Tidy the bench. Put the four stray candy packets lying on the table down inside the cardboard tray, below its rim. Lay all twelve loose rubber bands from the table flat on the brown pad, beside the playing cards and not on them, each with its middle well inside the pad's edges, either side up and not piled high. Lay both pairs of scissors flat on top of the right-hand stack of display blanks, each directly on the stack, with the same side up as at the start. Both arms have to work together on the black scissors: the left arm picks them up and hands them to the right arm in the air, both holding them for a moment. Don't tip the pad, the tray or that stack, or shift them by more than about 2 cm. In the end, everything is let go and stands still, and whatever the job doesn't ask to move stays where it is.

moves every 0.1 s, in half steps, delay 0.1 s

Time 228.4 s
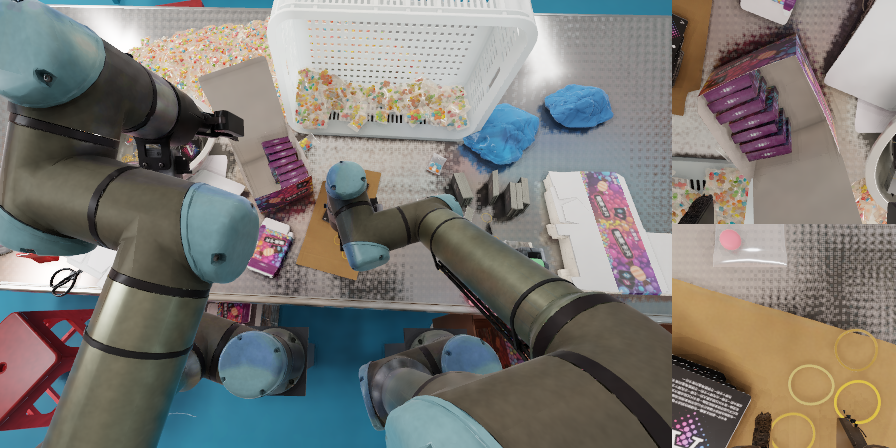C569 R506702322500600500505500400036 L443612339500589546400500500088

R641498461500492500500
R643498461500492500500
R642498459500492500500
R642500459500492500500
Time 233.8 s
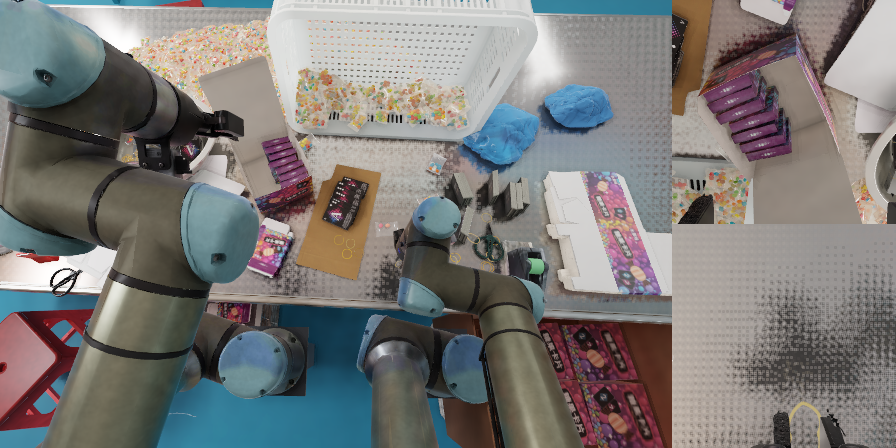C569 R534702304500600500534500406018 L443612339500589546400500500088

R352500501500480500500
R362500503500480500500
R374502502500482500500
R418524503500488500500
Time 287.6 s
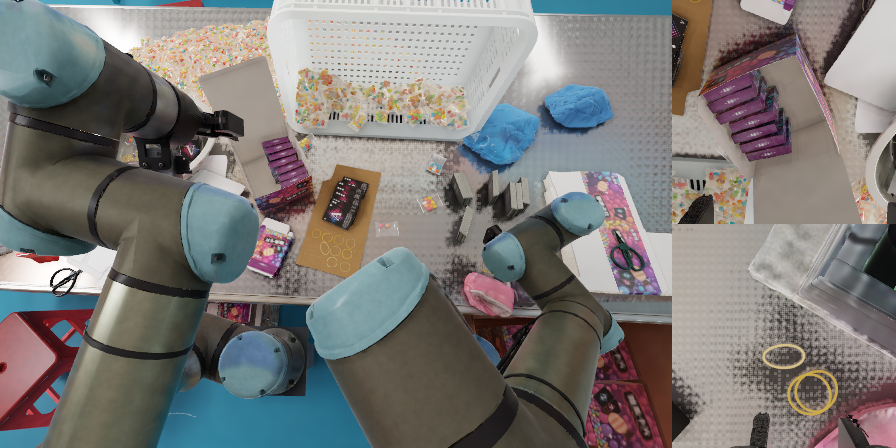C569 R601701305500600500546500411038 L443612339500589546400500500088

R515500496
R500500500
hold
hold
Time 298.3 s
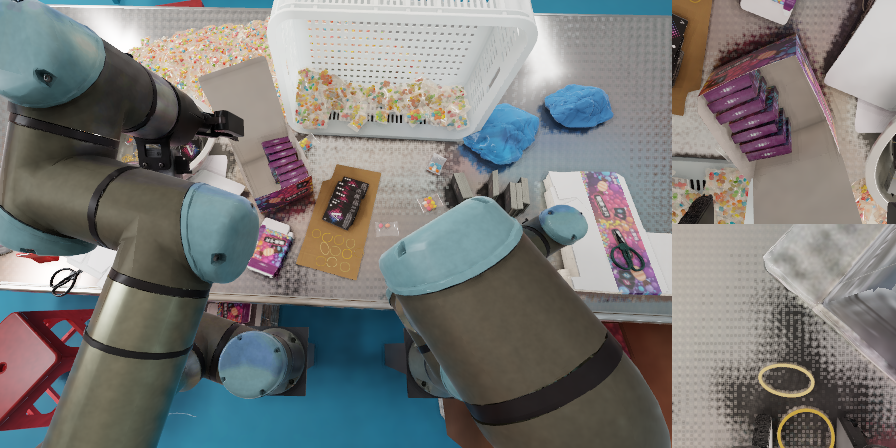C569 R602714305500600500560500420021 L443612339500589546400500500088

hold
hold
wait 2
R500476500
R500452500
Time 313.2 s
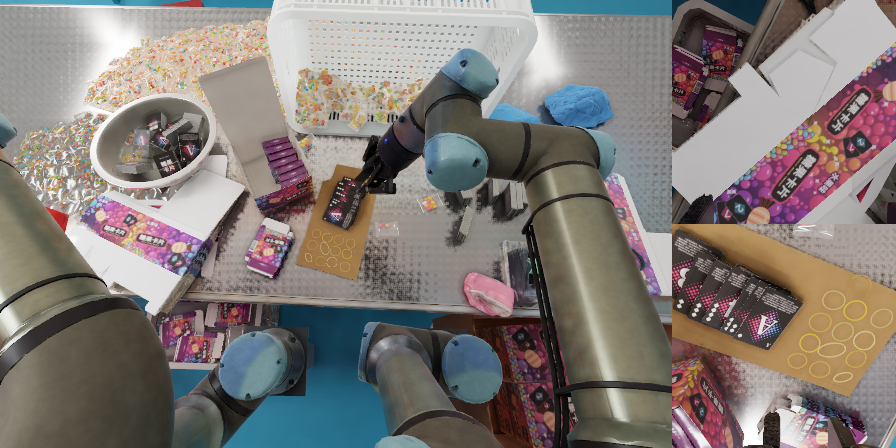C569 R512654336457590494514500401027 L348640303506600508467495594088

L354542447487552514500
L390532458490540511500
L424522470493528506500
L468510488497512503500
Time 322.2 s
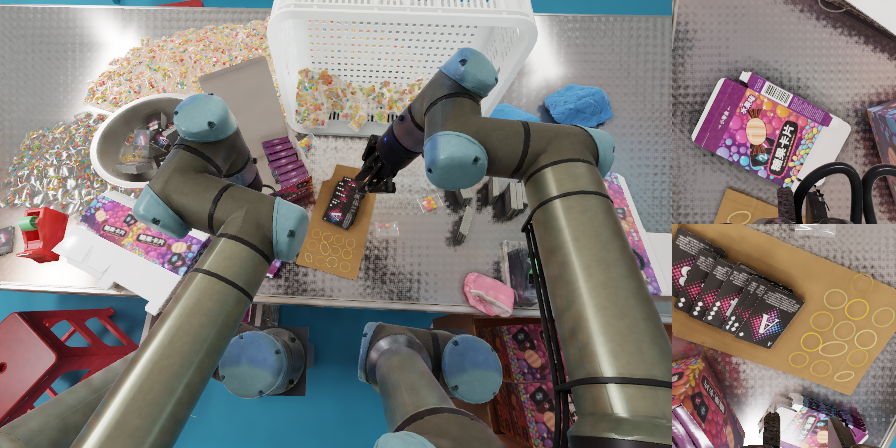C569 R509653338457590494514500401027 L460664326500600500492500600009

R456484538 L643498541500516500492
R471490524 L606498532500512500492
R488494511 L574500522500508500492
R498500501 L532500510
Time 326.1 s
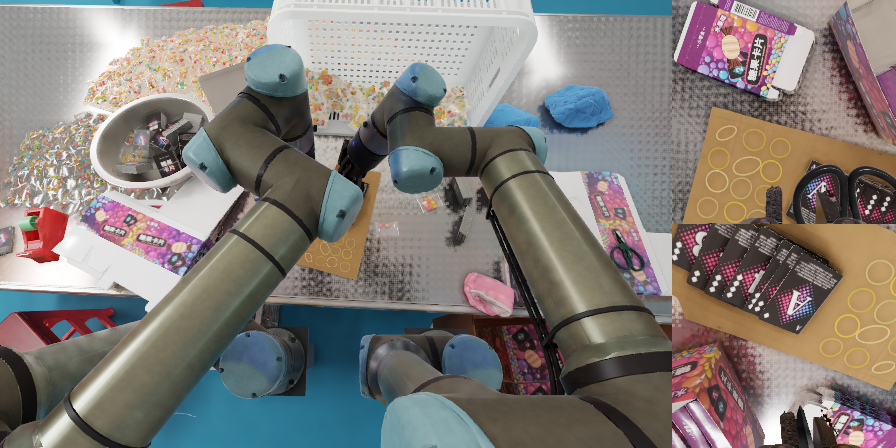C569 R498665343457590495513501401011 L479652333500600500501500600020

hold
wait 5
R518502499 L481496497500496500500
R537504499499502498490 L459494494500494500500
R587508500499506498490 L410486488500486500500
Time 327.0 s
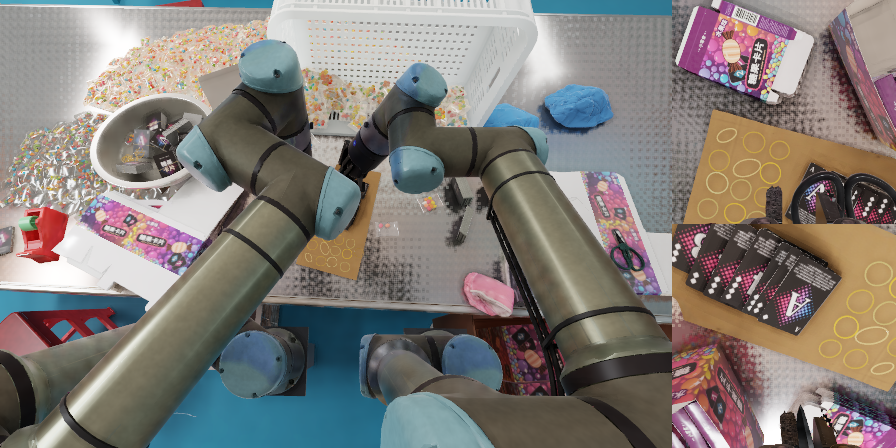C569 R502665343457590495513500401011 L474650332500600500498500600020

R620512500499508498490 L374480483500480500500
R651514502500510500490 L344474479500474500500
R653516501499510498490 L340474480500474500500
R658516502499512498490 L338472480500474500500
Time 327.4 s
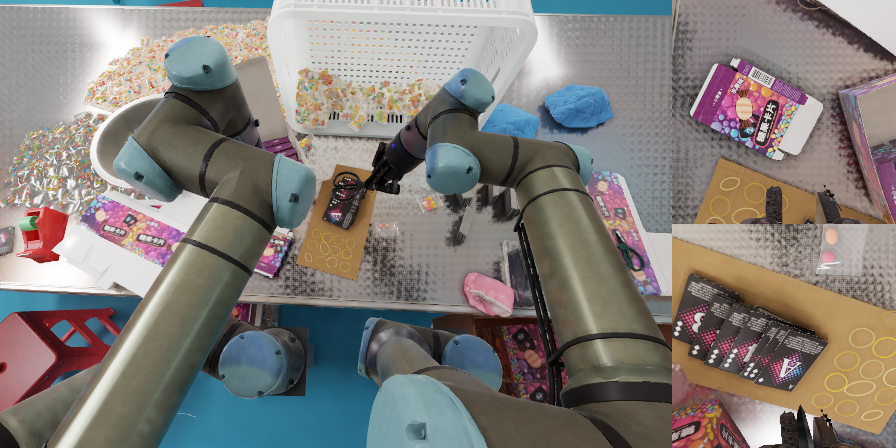C569 R525668343458590497507500400011 L450647329500600500485500599020

R657516500499512498490 L338472480500476500500
R659514500500512500490 L337472478500476500500
R659514500499512498490 L337474478498474501500
R660514502499512498490 L337474478498474501500
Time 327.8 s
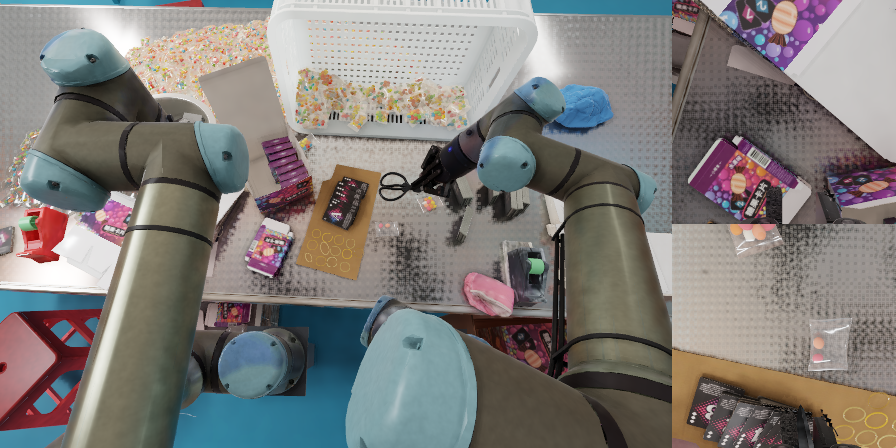C569 R554670343458591500499499400011 L420641325500600501469499595020

R660516502499510498490 L338474480500474500500
R660516502499510498490 L338474480500476500500
R659516500499510498490 L338474480500474500500
R659514500499512498490 L342474481499476498500
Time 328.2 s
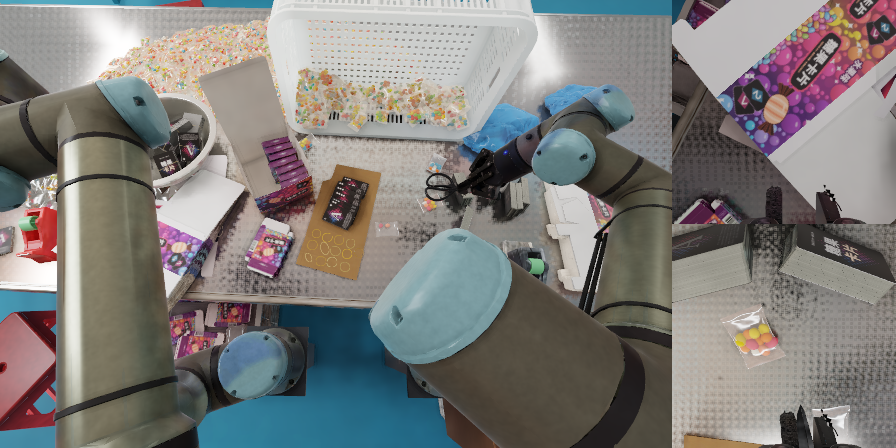C569 R586674343460592502492499400011 L387635321500600500452500588020

R659514500499512498490 L346476480499476498500
R660516502499512498490 L384482485499482498500
R660516502499512498490 L421490490500486500500
R662516501501512498490 L466496496
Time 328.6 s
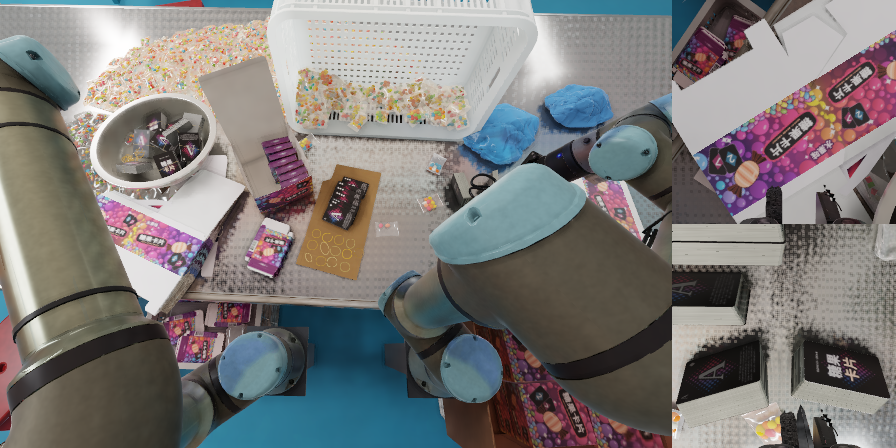C569 R611676343461592505485499401011 L368632319500600500443500582020

R661516499501512498490 L485500500
R661516499499510498490
R660516502499510498490
R660516502499510498490
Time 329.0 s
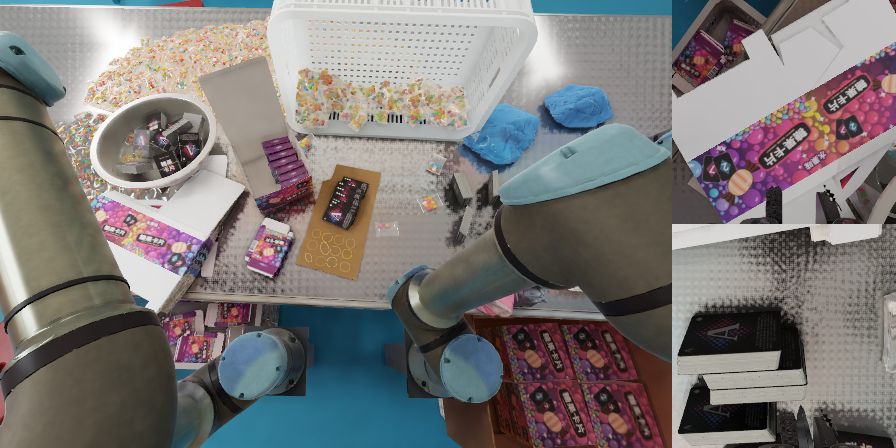C569 R640679343463592507478499402011 L367632318500600500442500582020

R659516500499512498490
R659516500500512500490
R661516499500512500490
R659518500499510498490
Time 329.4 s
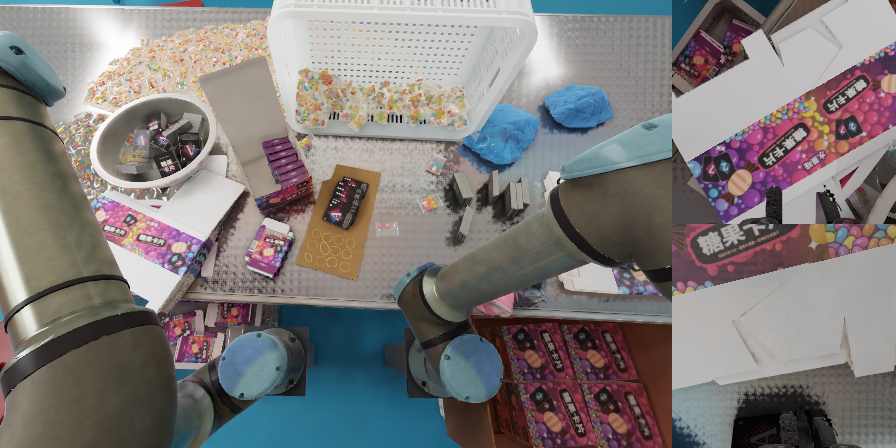C569 R669681343464593510471499404011 L366632319500600500442500582020

R657518500499512498490
R626540498499508498490
R595562498500508500490
R546582501
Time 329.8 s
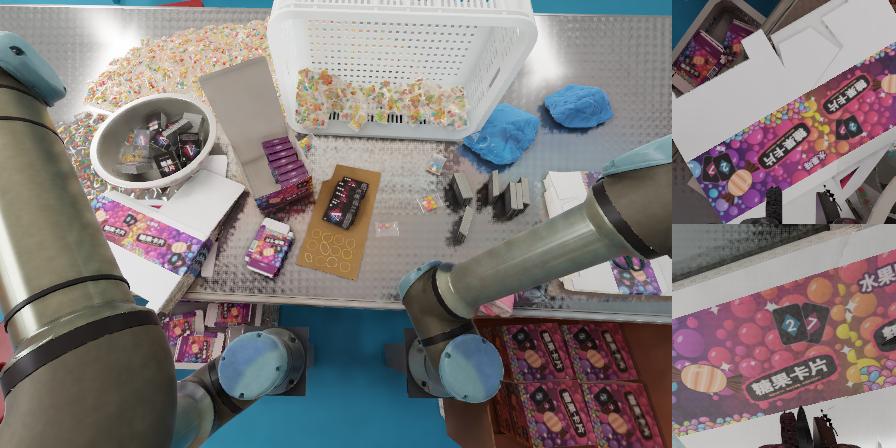C569 R694690343466593512465499406011 L366632318500600500442500582020

R521586501
R500570500
R500552500
R500524500
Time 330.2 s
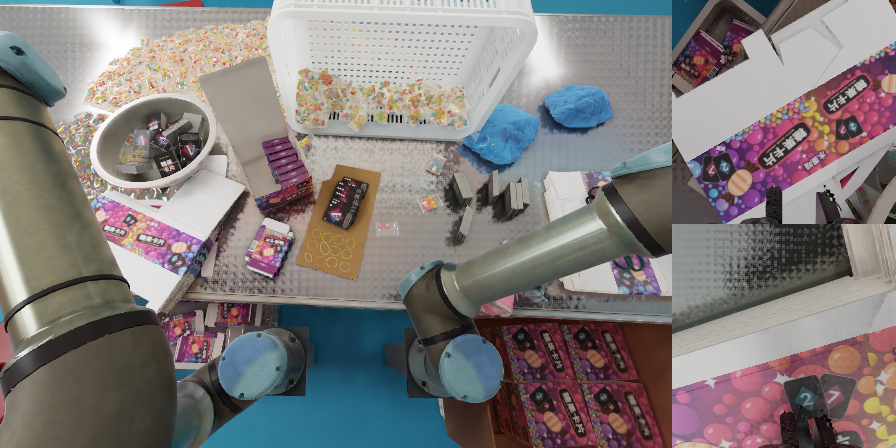C569 R695700343466593512464499407011 L366632319500600500442500582020

R500512500
R500502500500500500516
R502502499500500500516
R502502499500500500516
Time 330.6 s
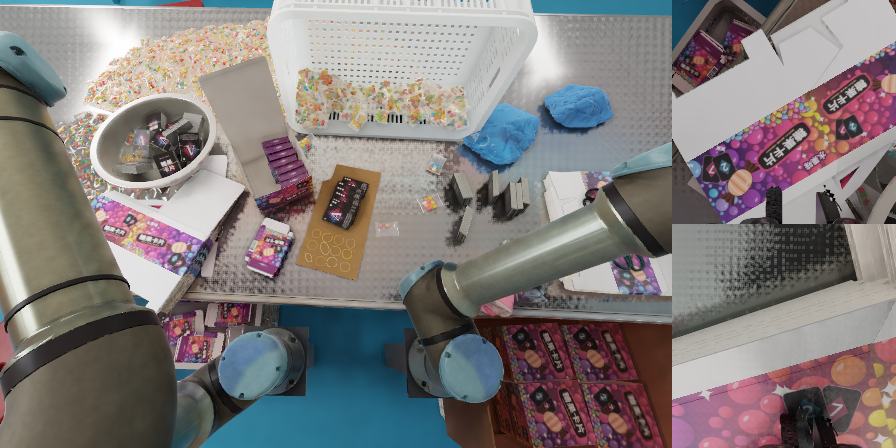C569 R695701343466593512464499407019 L366632319500600500442500582020

R500502500500500500509
hold
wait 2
R502488499
R504474499
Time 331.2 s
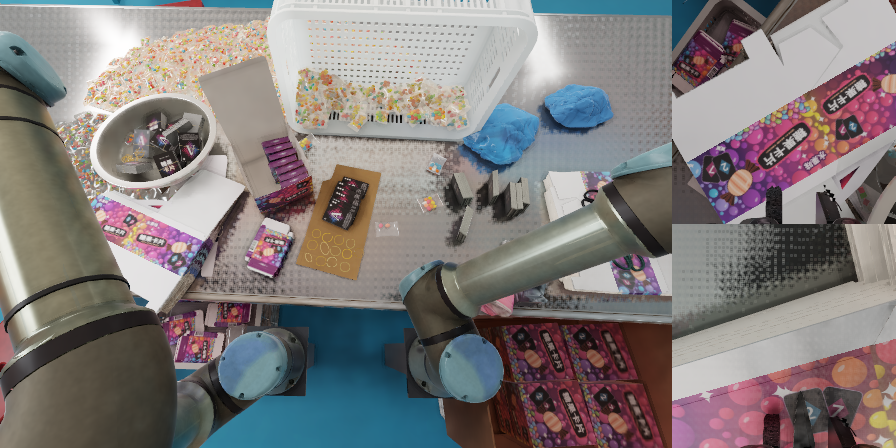C569 R695702343466593512464499407027 L366632319500600500442500582020

R510442497
R514420496
R512426497
R508446498
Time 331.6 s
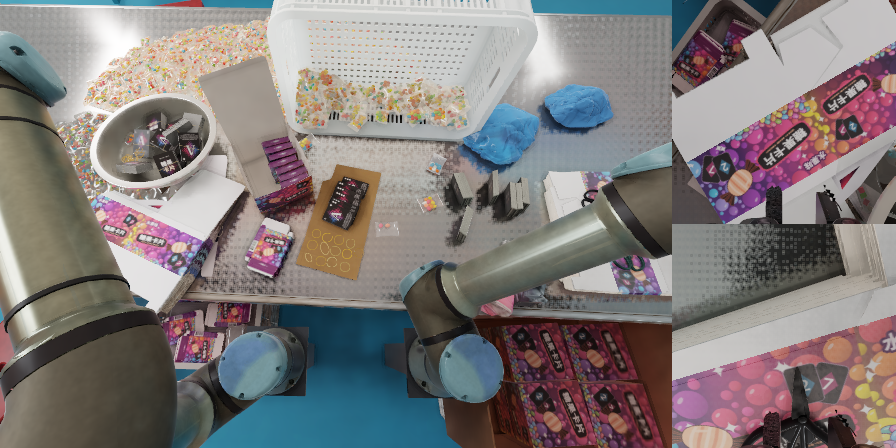C569 R697690343465593512464499407027 L366632319500600500442500582020

R504474499
R504486499
R502496499
R502496499
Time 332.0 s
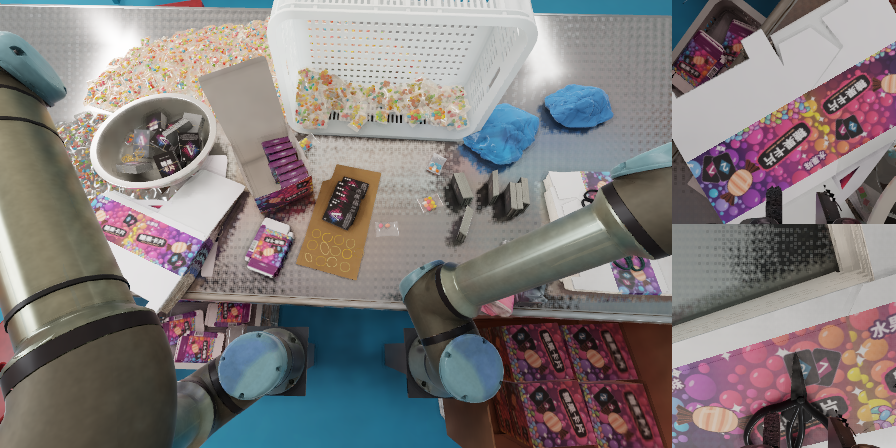C569 R698687343465593512464499407027 L366632319500600500442500582020

hold
hold
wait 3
R483500506499500498540
R466502511499500498540
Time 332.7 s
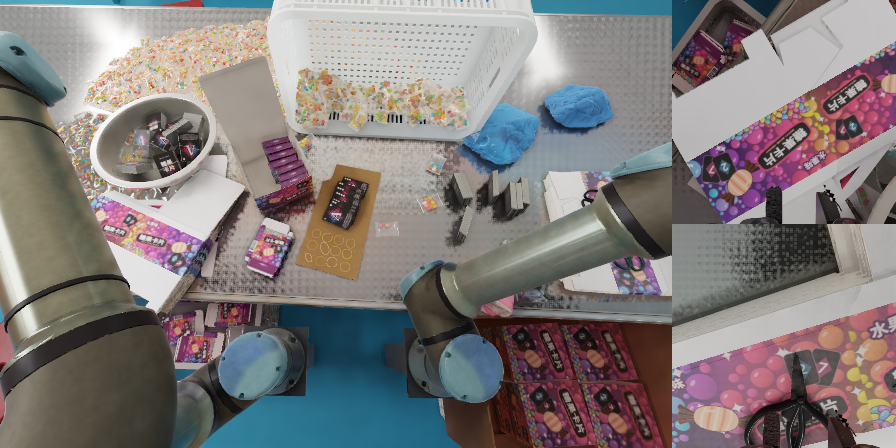C569 R697687343466593512464499407028 L366632319500600500442500582020

R421504529498502494540
R391506541496504491537
R361506555495504489525
R357506554495504489513
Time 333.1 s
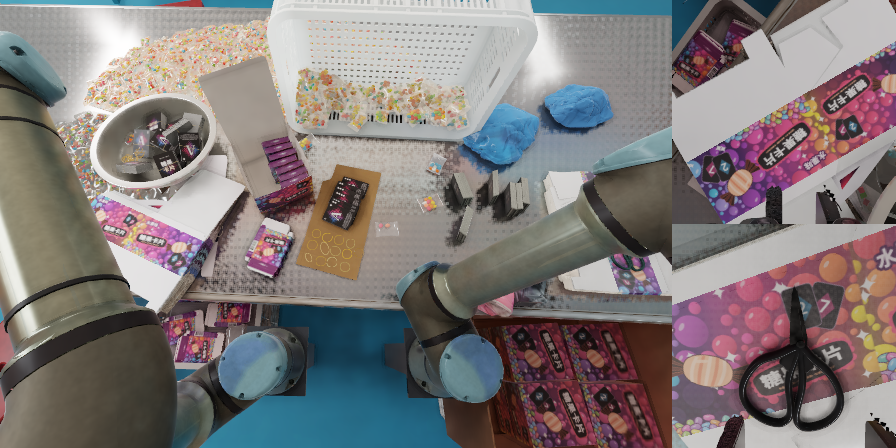C569 R677688350472595510462499407077 L366632319500600500442500582020

R351508555495504489500
R353506555495504489500
R353508555495504489500
R353508555495504489500
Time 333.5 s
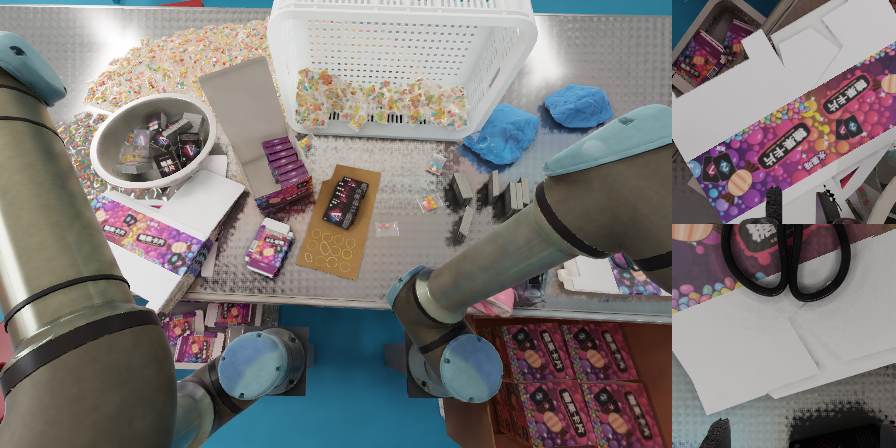C569 R650689360479597508460499408078 L366632319500600500442500582020

R353508555495504487500
R353508555495504487500
R353506555495504489500
R351508553495504489500
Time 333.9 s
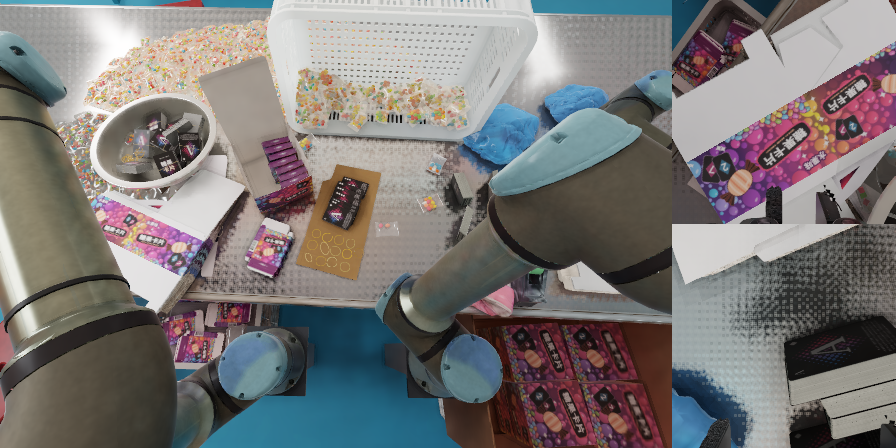C569 R624690370487599505458499409078 L366632319500600500442500582020

R351508553495504489500
R353508553495504487500
R353506555495504489500
R353508555495504489500
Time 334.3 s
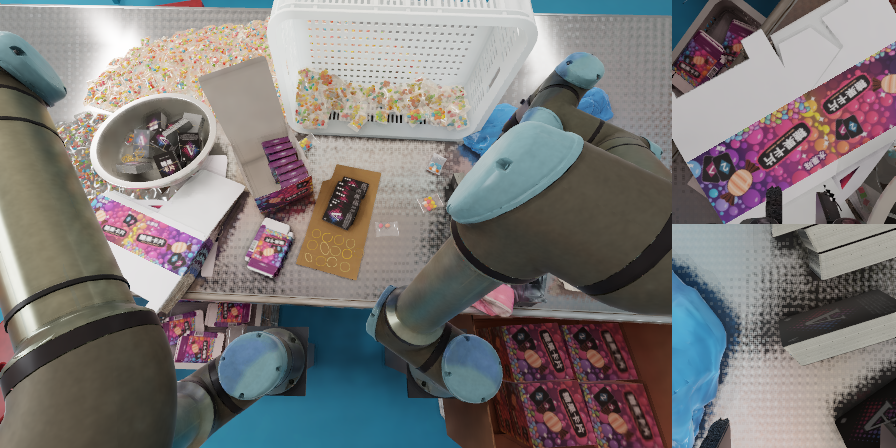C569 R600690379494600503456500410078 L366632319500600500442500582020

R366510549493504489500
R381508543493504489500
R426518525497502495500
R458528513
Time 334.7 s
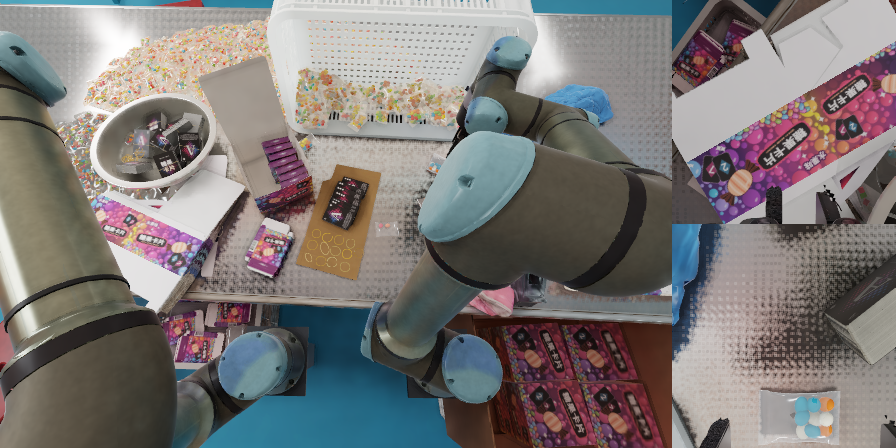C569 R578692387500600500454500411078 L366632319500600500442500582020

R490524503
R492512502
R498504499
R498504499
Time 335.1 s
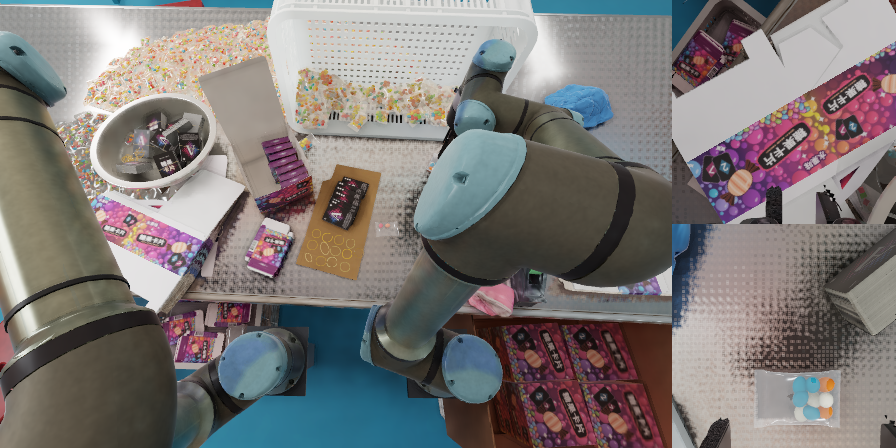C569 R578694387500600500454500411078 L366632319500600500442500582020

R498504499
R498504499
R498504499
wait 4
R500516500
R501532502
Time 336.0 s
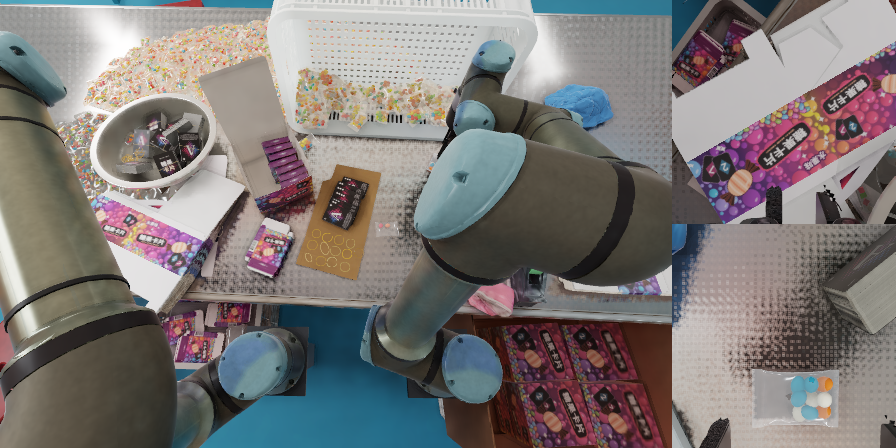C569 R577695387500600500454500411078 L366632319500600500442500582020

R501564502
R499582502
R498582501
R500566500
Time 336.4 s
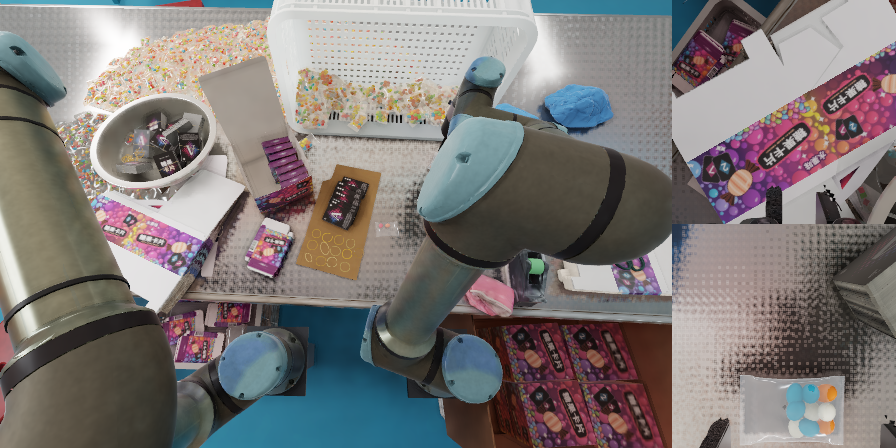C569 R577708388500600500454500411078 L366632319500600500442500582020

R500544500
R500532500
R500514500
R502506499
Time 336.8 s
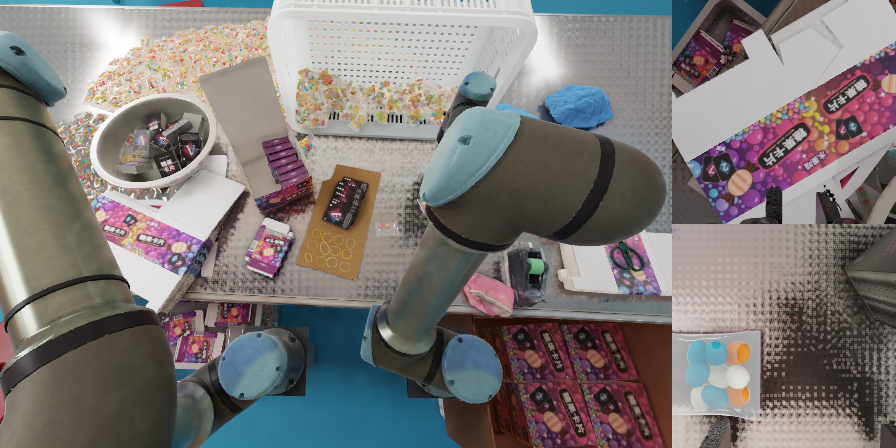C569 R577715388500600500454500411078 L366632319500600500442500582020

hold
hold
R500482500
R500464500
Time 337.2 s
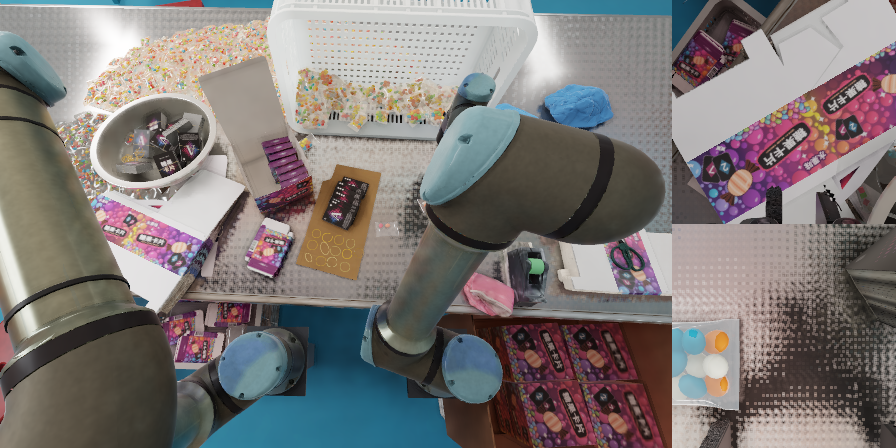C569 R577714387500600500454499411078 L366632319500600500442500582020

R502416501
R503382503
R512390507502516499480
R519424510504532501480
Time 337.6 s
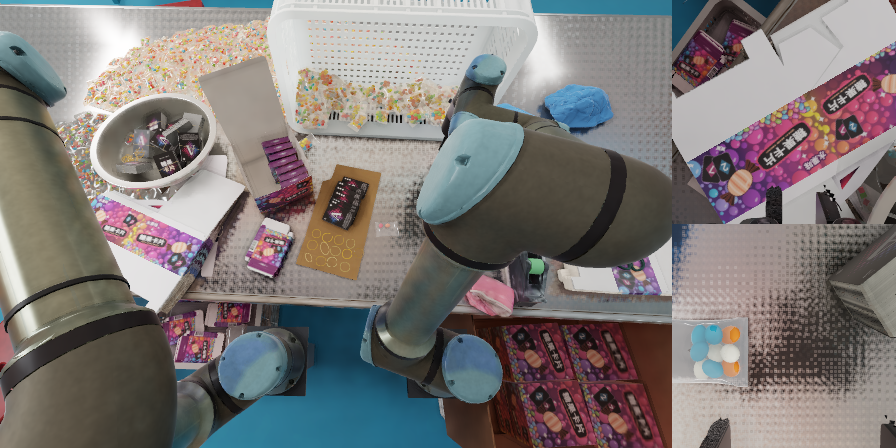C569 R577698388500600500452500412077 L366632319500600500442500582020

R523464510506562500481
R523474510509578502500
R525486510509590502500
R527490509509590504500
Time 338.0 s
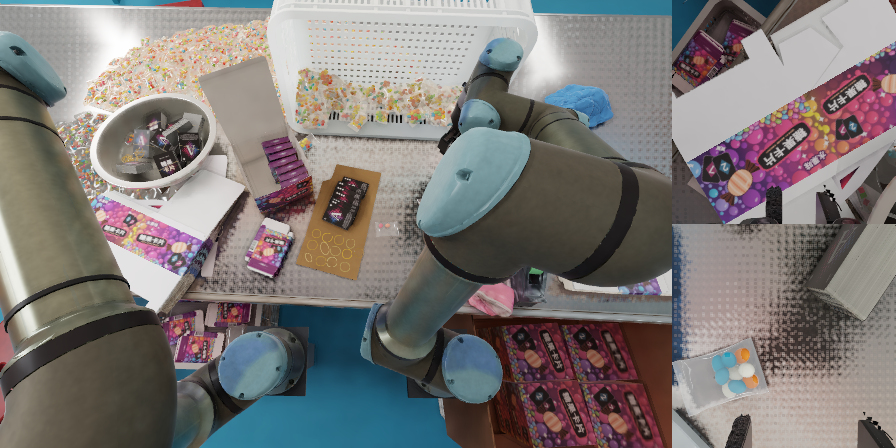C569 R582693390499600504419502442057 L366632319500600500442500582020

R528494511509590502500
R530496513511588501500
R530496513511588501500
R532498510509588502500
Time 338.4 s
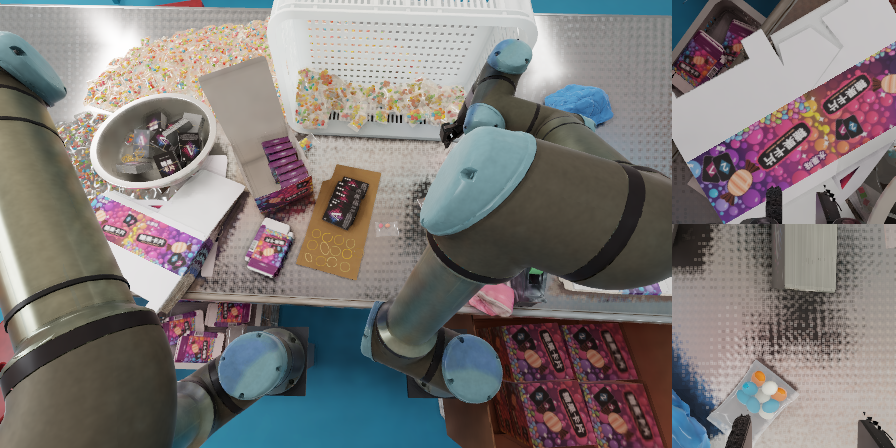C569 R587692392503599511400502501057 L366632319500600500442500582020

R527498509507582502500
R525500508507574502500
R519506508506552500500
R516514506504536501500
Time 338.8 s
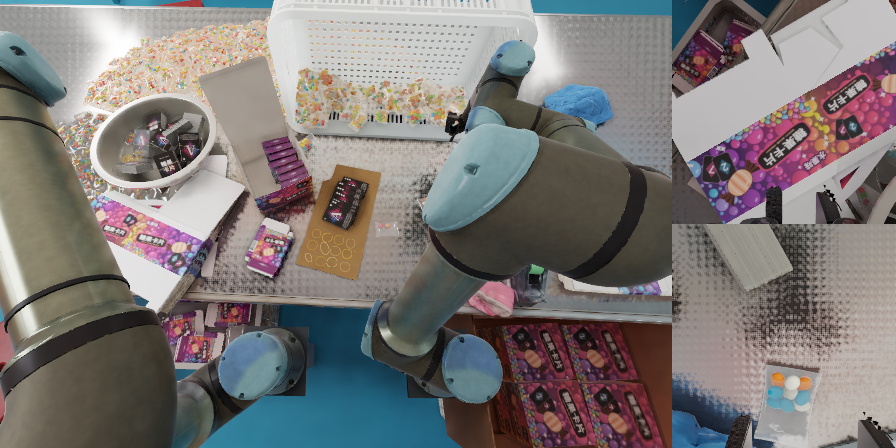C569 R591692393506599513409500541057 L366632319500600500442500582020

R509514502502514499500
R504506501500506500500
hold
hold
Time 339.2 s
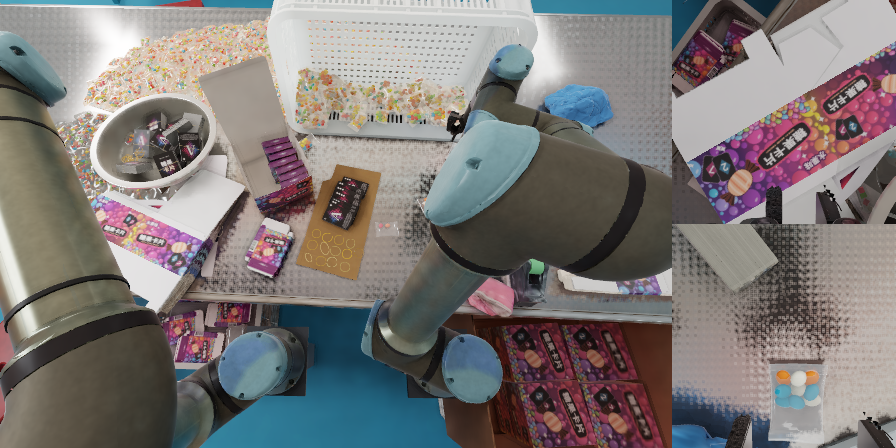C569 R592694394507599513411500546057 L366632319500600500442500582020

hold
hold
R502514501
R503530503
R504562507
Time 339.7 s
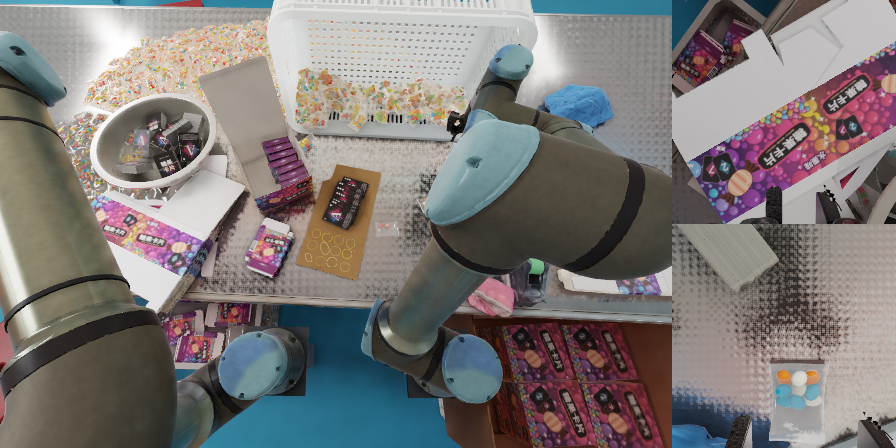C569 R592696394507599513411500547057 L366632319500600500442500582020

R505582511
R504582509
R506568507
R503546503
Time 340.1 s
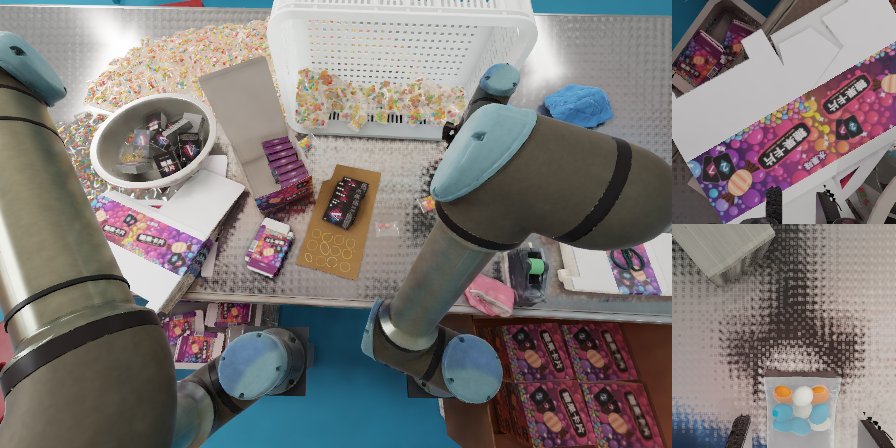C569 R593709396507599513411500547057 L366632319500600500442500582020

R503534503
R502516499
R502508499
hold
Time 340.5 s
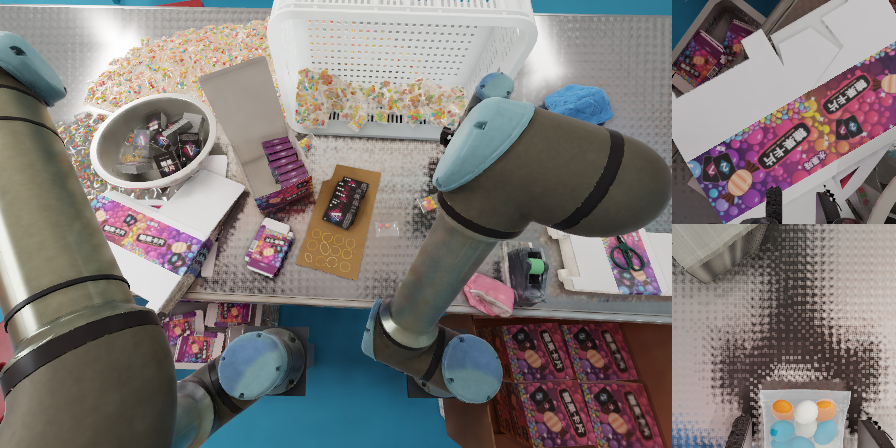C569 R593714396507599513411500547057 L367632319500600500442500582020

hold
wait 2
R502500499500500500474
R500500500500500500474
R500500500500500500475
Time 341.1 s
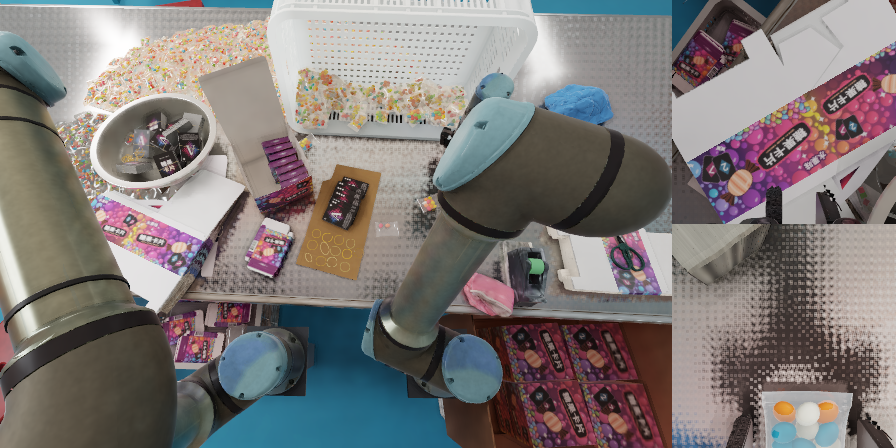C569 R593714396507599513411500547042 L367632319500600500442500582020

R500500500500500500490
R500500500500500500491
R500500500500500500491
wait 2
R497474497
R496450493
R496428491
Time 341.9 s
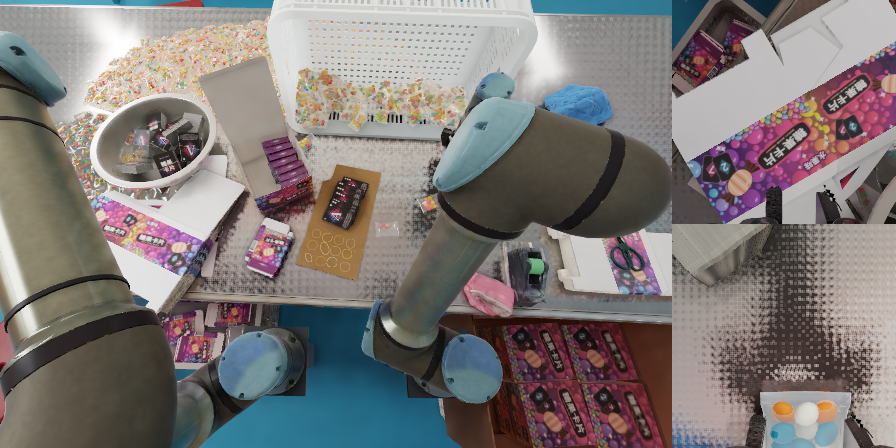C569 R593709395507599512411500547041 L367632319500600500442500582020

R496428493
R497454497
R498478499
hold
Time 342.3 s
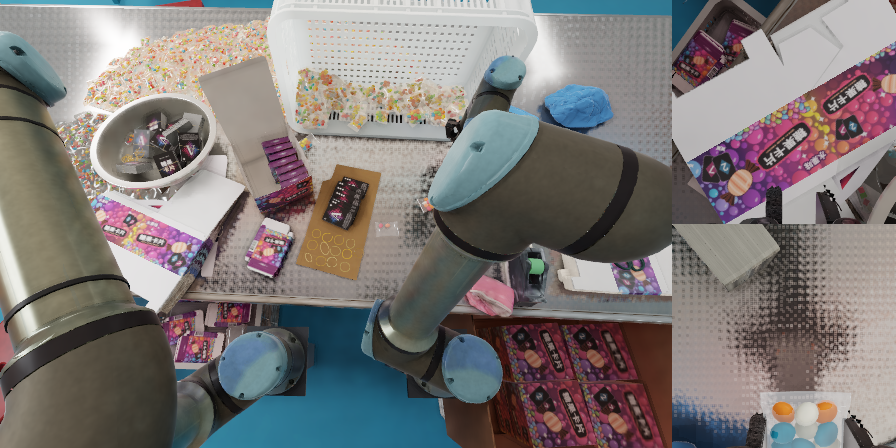C569 R592701395507599513411500546041 L367632319500600500442500582020

hold
R498480501
R498460501
R496412501
R494378500
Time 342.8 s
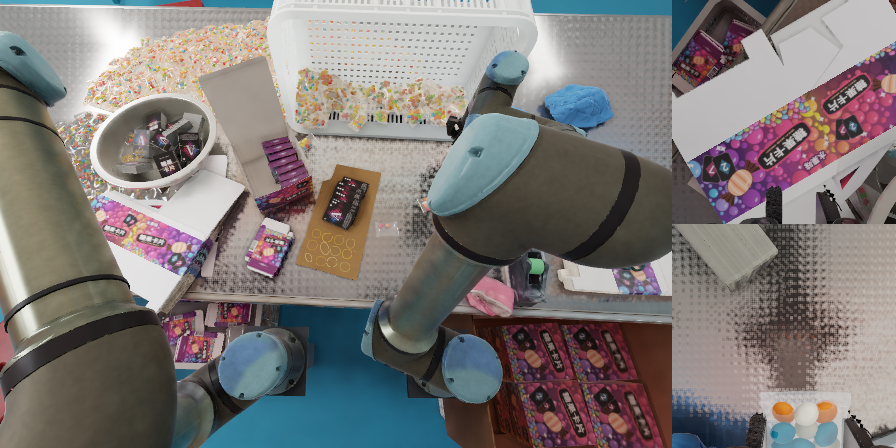C569 R592695394507599512411500547041 L367632319500600500442500582020

R457378495500504500490
R423404489501508502490
R376450485499514502490
R357476481499518502490
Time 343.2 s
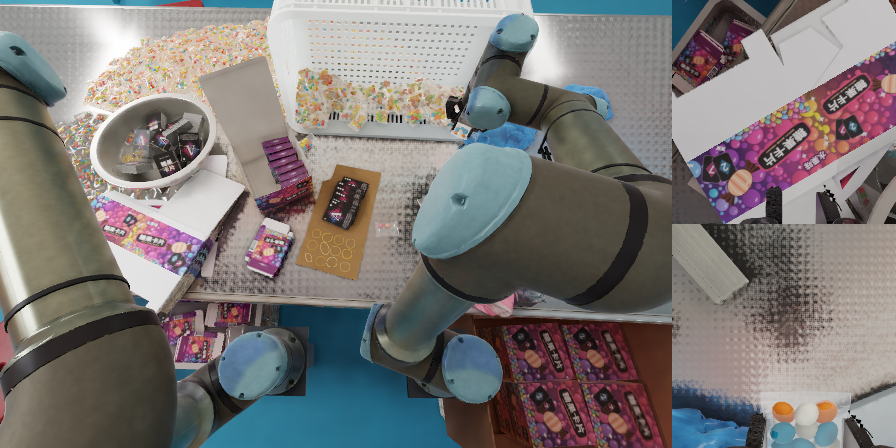C569 R577677393507599512414500552041 L367632319500600500442500582020

R340498480497520503490
R341500477497520503490
R341498477497518503490
R341498477497518503490
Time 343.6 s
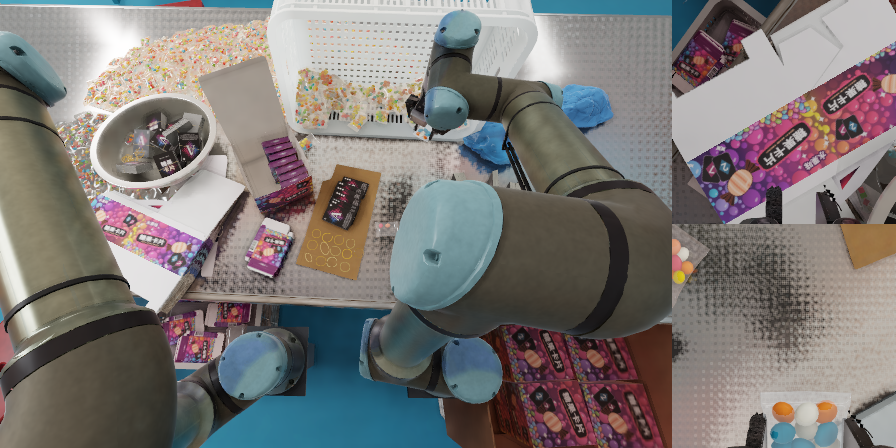C569 R551677389506599509421500561041 L367632319500600500442500582020

R342496479497518505490
R340498480497518503490
R340500480497518503490
R340502480497518503490
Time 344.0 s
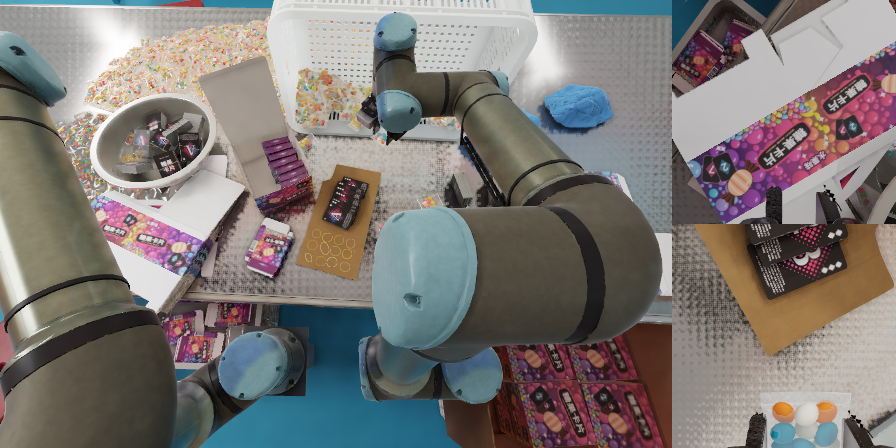C569 R522676385505600506428499569041 L367632319500600500442500582020

R342502479497520503490
R341500477497520503490
R341500477497518503490
R342500479497518505490
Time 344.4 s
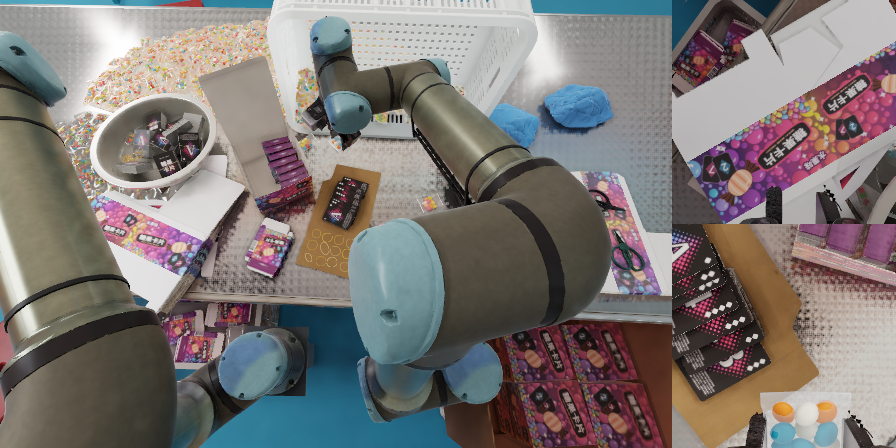C569 R493676381504600504437499578041 L367632319500600500442500582020

R340502480497518505490
R339502478497520503490
R339502478497518503490
R339500478497518503490
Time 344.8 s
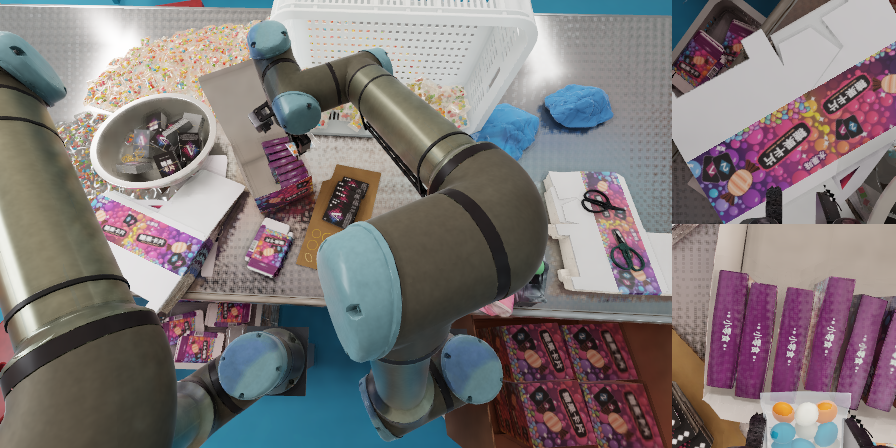C569 R464676378502600502447500585041 L367632319500600500442500582020

R352500479497516503490
R363500480497516503490
R408508487499510502490
R446514491499506502490
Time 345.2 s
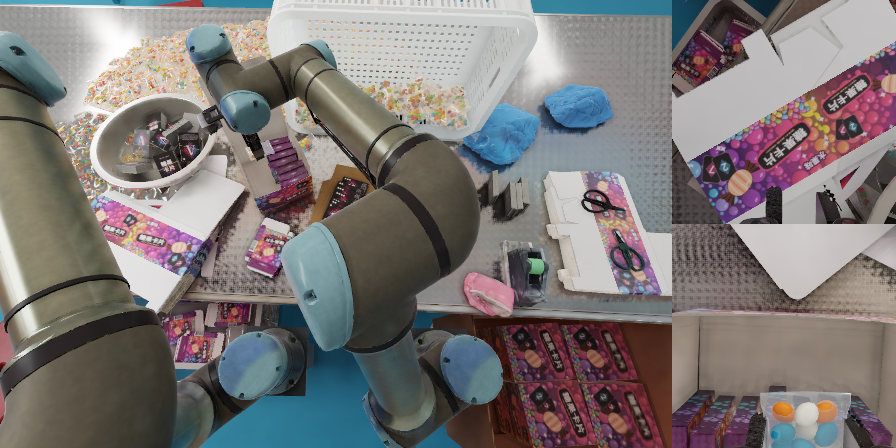C569 R439676374500600500455500589041 L367632319500600500442500582020

R483512496
R491506498
hold
hold
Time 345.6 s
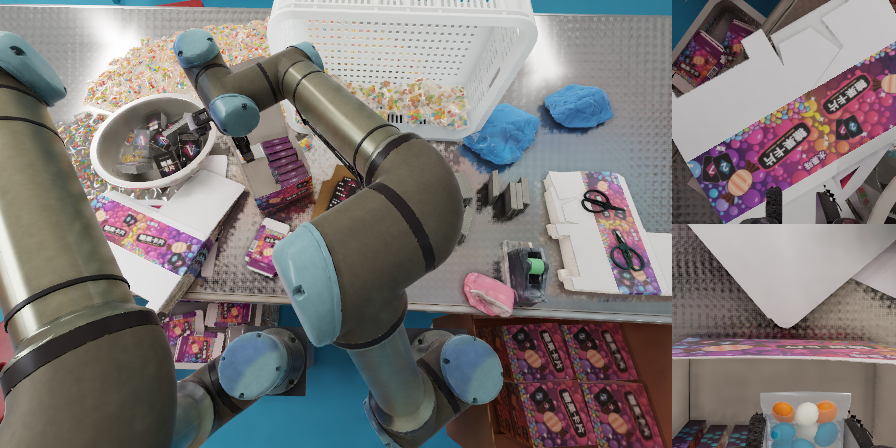C569 R437678374500600500456500590041 L367632319500600500442500582020

hold
R494516502500502500490
R491532504500504500490
R492554502
R496564501
R499570498
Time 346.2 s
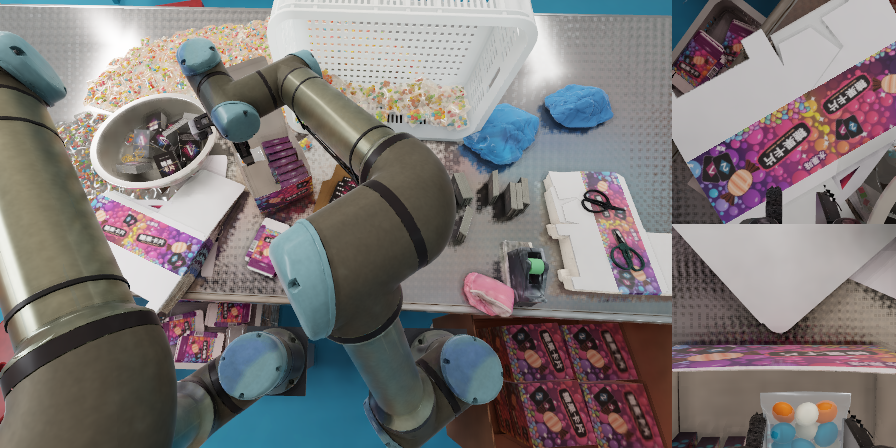C569 R436686374500600500457500590041 L367632319500600500442500582020

R500568500
R502568499
R500570500
R500566500
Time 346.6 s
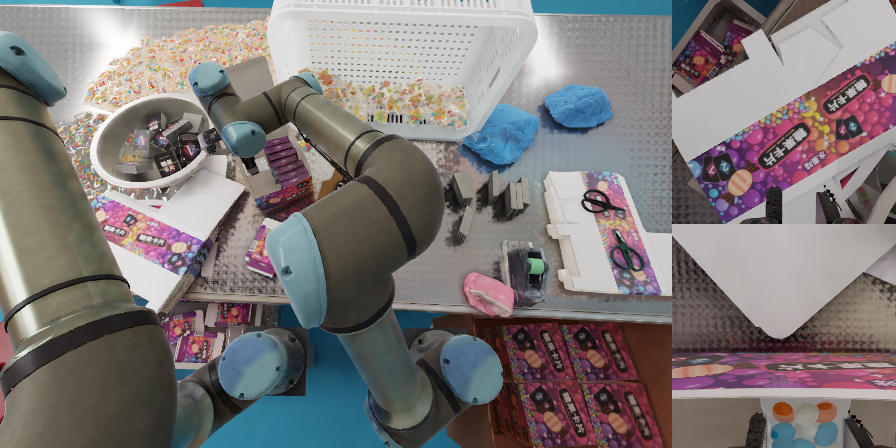C569 R436698375500600500457500590041 L367632319500600500442500582020

R500562500
R500550500
R502540499
R502522499500500500514
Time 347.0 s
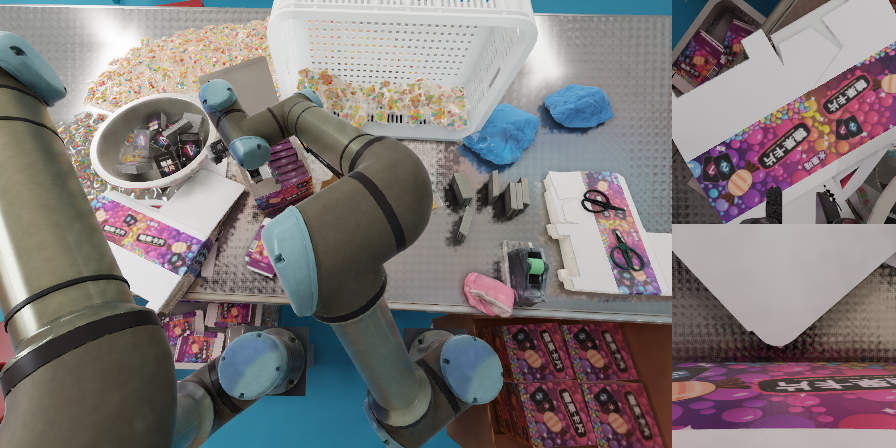C569 R436708375500600500457500590041 L367632319500600500442500582020

R502510499500500500512
R500502500500500500512
hold
hold
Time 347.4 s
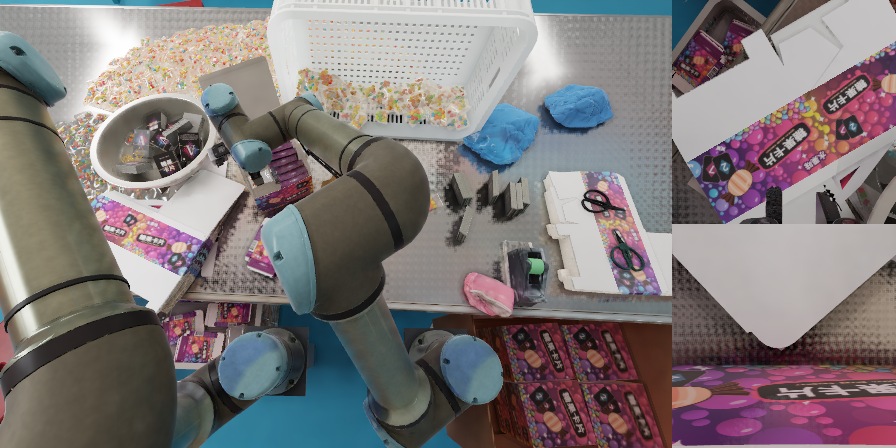C569 R436709374500600500457500590053 L367632319500600500442500582020

hold
hold
R500480500
R500460500
R500406500
